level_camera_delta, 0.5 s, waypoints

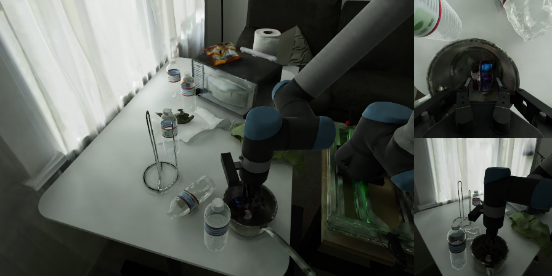R 121 607 408, 1 100 0, -17 0 99, 42. Camera 682, 0 67 74, 100 0 0

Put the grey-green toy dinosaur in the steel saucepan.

R498463500500500500524
